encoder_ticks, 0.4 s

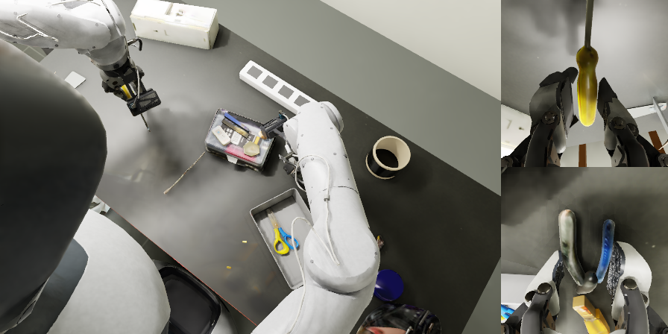R joints -2 -81 -22 -48 -7 -25 62, 511 -97 16, 2 1 -100, 94 -34 1, 44. L joints -31 -33 48 -101 58 -56 -20, 384 337 121, 0 0 -100, -93 37 0, 18. Camera 154 -204 961, 28 21 -94, 60 -80 0
2022,1127,1794,1497,1963,1761,2755,44,1693,1678,2593,902,2705,1408,1823,18

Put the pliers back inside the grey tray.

2090,1169,1818,1405,2004,1785,2817,0,1693,1678,2593,902,2705,1408,1823,0
